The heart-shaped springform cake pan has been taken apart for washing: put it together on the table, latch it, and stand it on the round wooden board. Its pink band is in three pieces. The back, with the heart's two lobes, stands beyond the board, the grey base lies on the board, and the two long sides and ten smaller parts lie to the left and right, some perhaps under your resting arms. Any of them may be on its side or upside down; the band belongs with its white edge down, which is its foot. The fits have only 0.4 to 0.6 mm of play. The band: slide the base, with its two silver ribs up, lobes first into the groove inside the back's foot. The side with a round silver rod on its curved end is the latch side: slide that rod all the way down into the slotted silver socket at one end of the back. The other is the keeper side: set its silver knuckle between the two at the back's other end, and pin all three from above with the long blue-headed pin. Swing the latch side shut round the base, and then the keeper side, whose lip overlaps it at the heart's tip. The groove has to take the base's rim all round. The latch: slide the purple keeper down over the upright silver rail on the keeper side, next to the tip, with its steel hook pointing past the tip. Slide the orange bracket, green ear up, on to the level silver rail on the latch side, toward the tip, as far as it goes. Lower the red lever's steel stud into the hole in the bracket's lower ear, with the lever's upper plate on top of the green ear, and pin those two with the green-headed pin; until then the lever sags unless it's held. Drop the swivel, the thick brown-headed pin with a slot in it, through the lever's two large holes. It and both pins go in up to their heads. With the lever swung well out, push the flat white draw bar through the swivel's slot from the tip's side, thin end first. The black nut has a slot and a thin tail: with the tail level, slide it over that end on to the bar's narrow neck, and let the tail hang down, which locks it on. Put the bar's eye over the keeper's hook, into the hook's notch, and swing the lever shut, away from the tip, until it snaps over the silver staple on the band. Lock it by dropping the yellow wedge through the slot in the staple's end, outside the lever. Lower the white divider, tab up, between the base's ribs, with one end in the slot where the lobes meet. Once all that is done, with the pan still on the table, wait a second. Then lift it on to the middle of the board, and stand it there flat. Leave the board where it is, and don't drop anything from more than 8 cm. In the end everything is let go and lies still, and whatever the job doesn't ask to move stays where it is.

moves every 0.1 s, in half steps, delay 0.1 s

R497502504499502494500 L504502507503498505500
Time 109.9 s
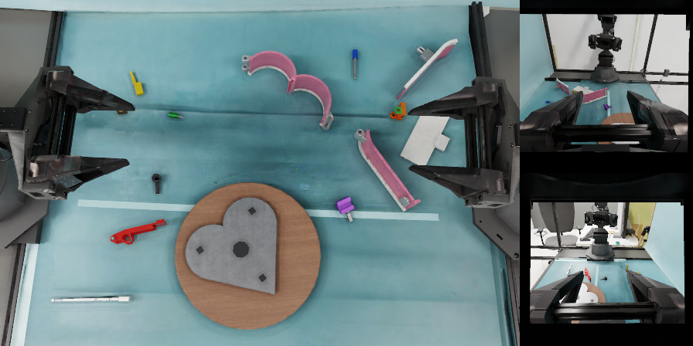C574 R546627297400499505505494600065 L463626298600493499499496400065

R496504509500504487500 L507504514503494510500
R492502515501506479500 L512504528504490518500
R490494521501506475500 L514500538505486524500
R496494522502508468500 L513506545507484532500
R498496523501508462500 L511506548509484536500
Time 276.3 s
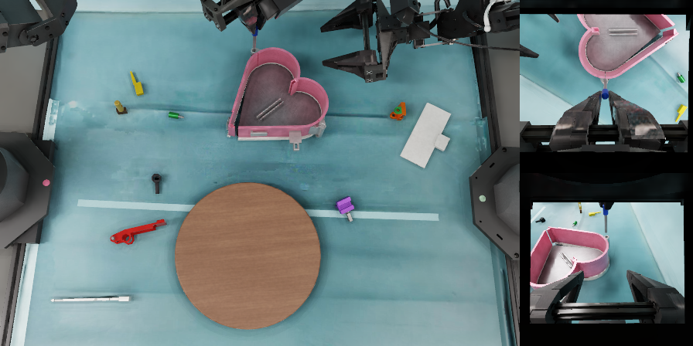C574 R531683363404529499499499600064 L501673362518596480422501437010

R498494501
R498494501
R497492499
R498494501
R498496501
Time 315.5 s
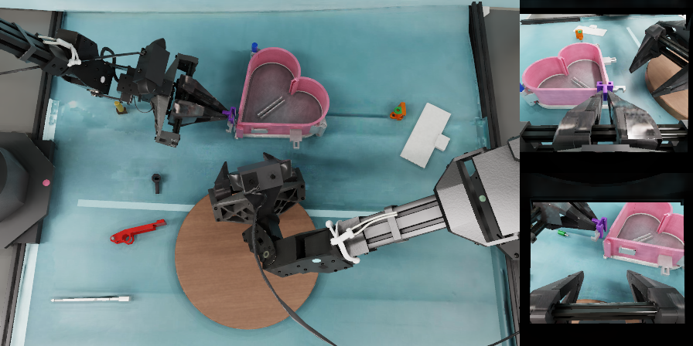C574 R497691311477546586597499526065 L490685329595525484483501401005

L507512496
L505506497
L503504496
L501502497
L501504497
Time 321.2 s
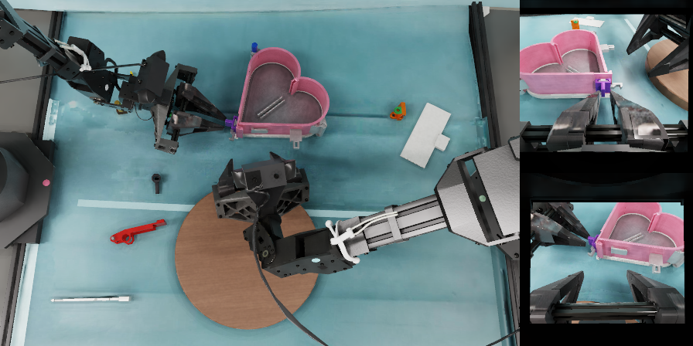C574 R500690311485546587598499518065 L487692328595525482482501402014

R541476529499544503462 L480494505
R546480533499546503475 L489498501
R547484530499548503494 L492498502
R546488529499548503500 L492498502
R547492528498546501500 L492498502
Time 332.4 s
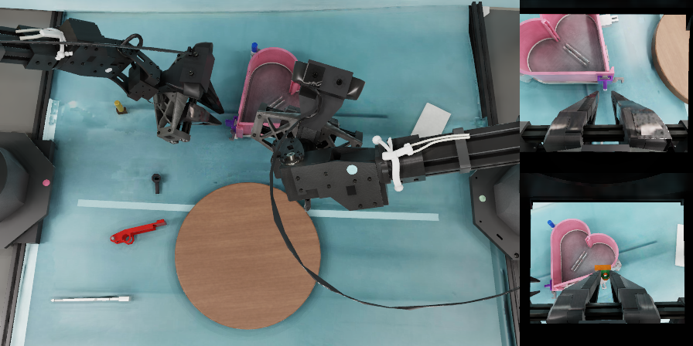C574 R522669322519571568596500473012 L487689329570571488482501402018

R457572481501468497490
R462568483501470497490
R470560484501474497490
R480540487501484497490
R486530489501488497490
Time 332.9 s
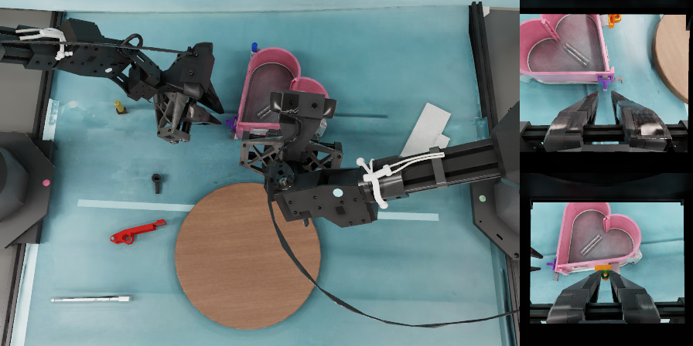C574 R515682319506571570600500491012 L487689329570571488482501402018

R487528491502490499490
R487532491502490499490
R486532489502490499490
R491522491501492497490
R495518498501494497490
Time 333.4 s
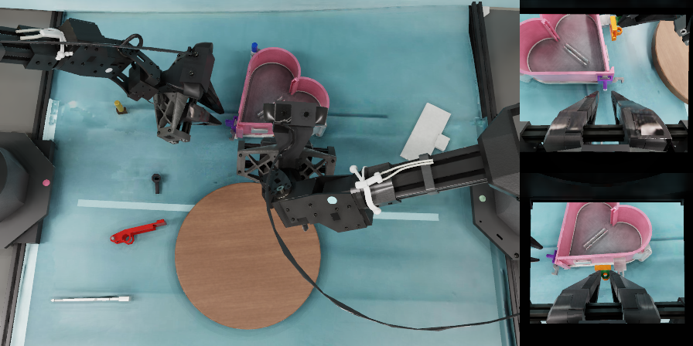C574 R513687318503571571600500496012 L487689329570571488482501402018

R496516504
R496514506
R496514511
R498514514
R499516516
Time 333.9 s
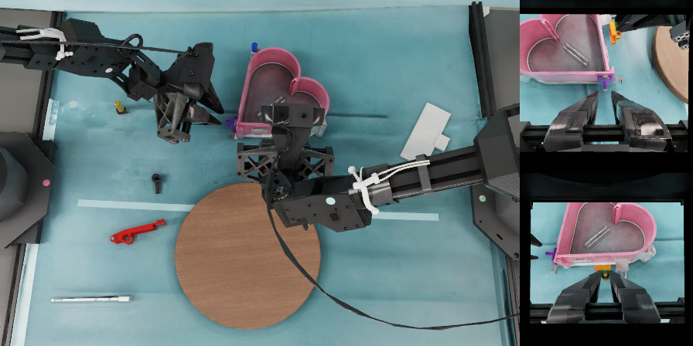C574 R512689319502571571600500498012 L487689329570571488482501402018

R498512514
R498510505
R498508501
R498506501
R496506502
R496506502
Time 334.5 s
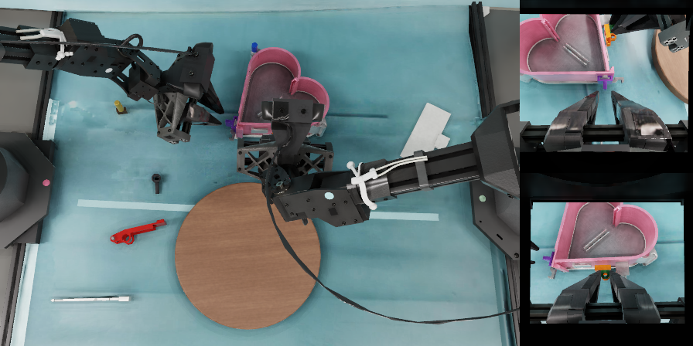C574 R513690321502571571600499498012 L487689329570571488482501402018

R497504499
hold
hold
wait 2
R494498505 L506506499
R491496509499500503490 L511512499
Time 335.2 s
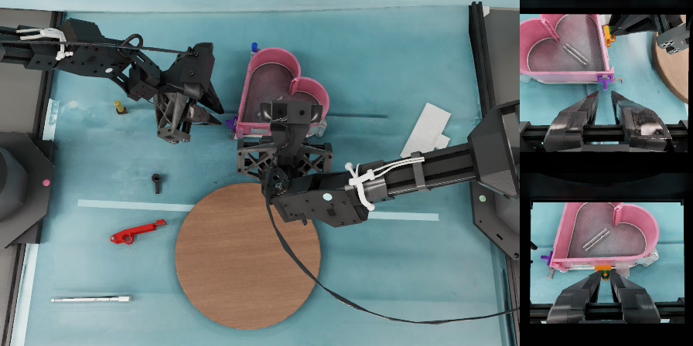C574 R513691321503570571600498498012 L487689329570571488482501402018

R489496510 L516512496
R491494509 L513506498
R494496505 L513506498
R496496502 L513506500
R494494501 L511504499
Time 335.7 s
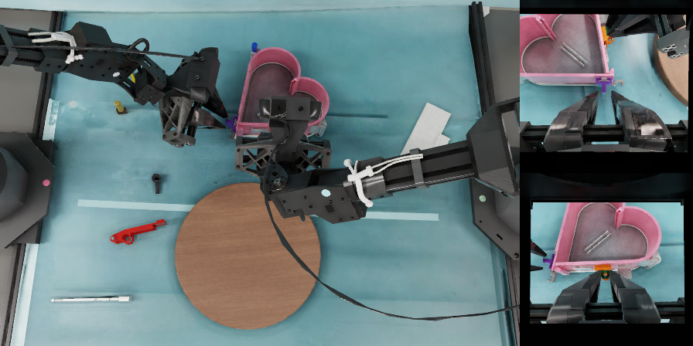C574 R512691323502570571600499498012 L489692328569571488483500402018

R494496501 L512504501
R496496500 L515504499
R496496502 L511504499
L509498500
L505498502
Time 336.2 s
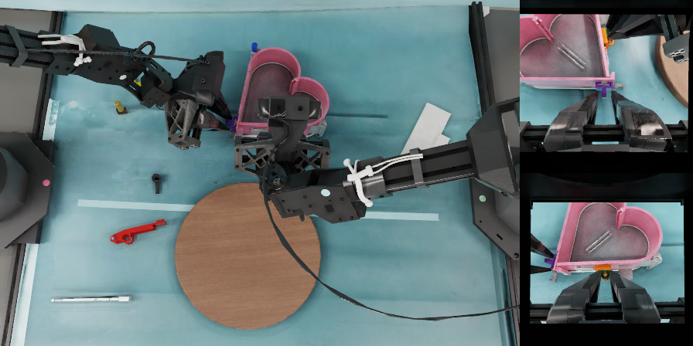C574 R511691323502570571600499498012 L491694328569571488483500402018

L504498500
L504496500
L504494500
hold
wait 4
L500498500499500498490
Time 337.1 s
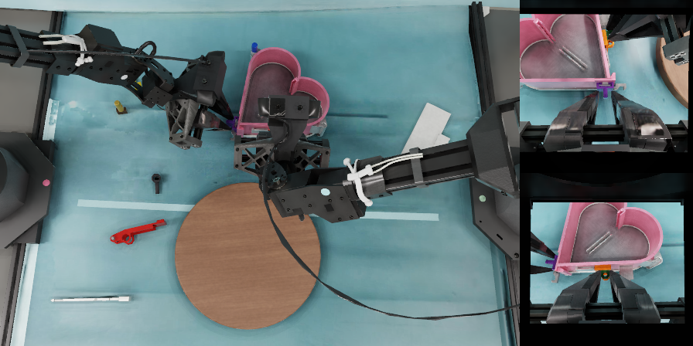C574 R511691323502570571600500498012 L491694328569571488482501402018

L500498500499500498490
L497500499500500500495
hold
hold
hold
L498502501500500500494
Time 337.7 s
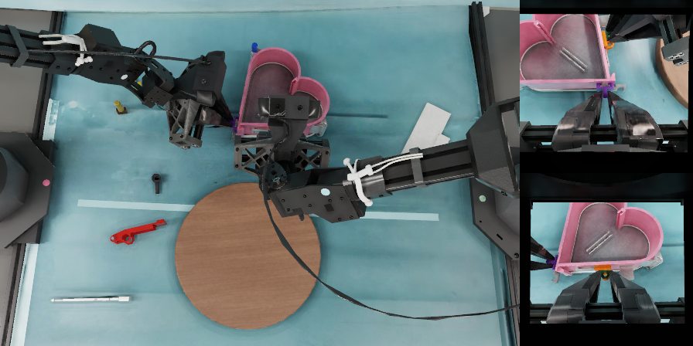C574 R511691323502570571600500498012 L491693328570571488482501402007

L498502501500500500494
hold
hold
hold
hold
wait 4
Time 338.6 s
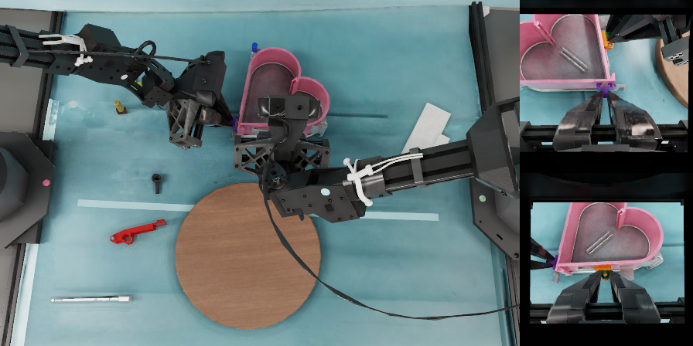C574 R511691323502570571600500498012 L491693328570570488482501402005

R500500500500498500490
R499502498
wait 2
R498500501
R497500499
R496500500
R494500501
R494500501
R493502499
R493500499
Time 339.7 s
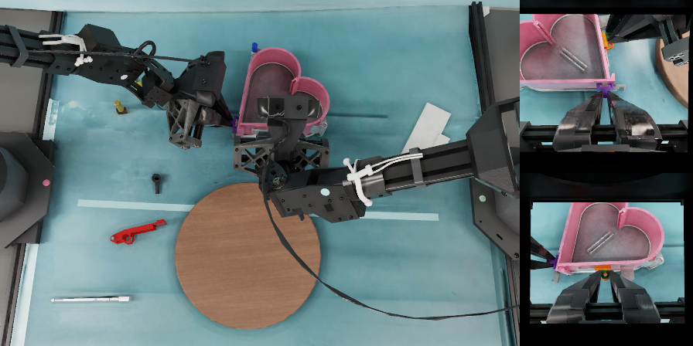C574 R511691323502570571600499499012 L491693328570570488482501402005

R493500499
R494500501
R496500500
R495500498
R496500500
hold
R496500500
R495500498
R496500500
R496500500
hold
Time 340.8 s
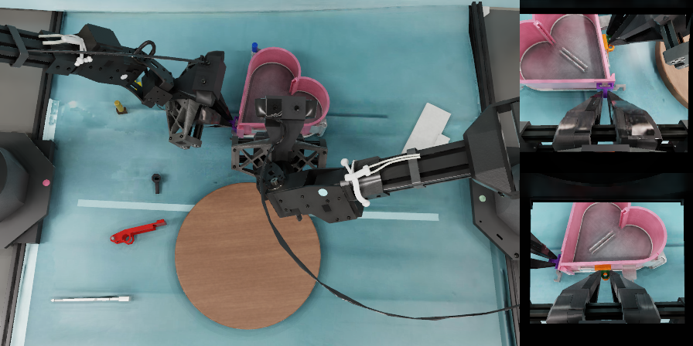C574 R510691323501571571600500499012 L491693328570570488482501402005

R503498501
R503498501
R500498500
R496500502499500498490
R488500499
R482500500
R484500499
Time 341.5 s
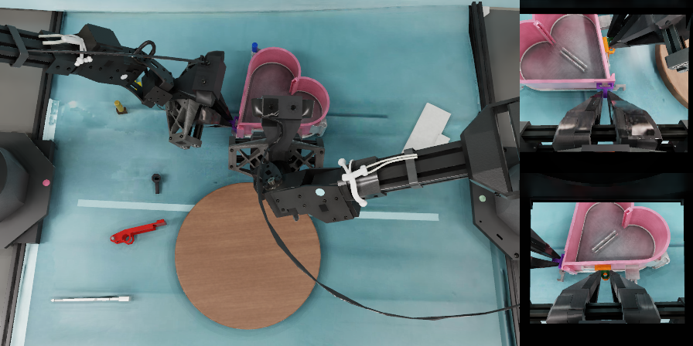C574 R509691323501571571600499500012 L491693328570570488482501402005

R485500501
R485500501
R484500499
R487500500
R491500500
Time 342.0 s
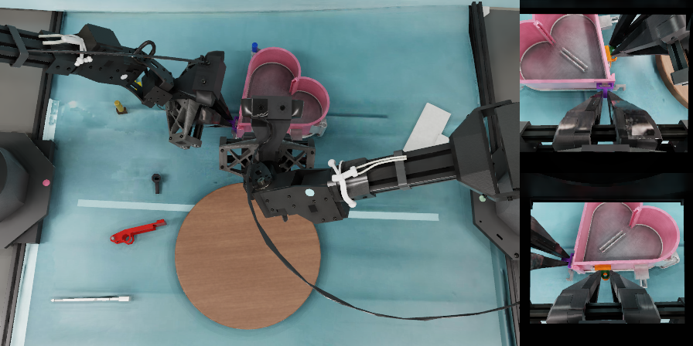C574 R505691322501571571600499500012 L491693328570570488482501402005

hold
hold
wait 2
R498500501500500500514 L500500500500500500514
R498500501500500500509 L499500498498500501514
R500500500500500500506 L500498500498500501511
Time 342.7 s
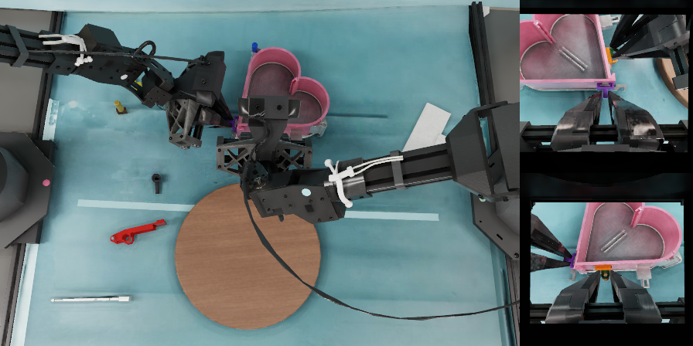C574 R504691322501571571600499499018 L491694328570571488482501402012

hold
hold
L503496501
L503496501
L503496501
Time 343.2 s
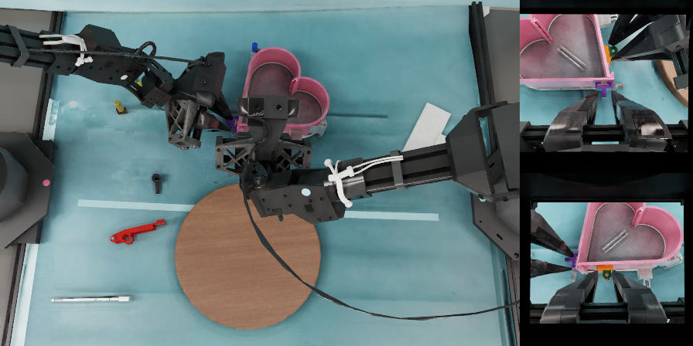C574 R504691322501571571600500499021 L491694328569571487481500402018

L503496501
L503496501
L503496501
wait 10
R500490491 L490490503
R499480480 L480480505
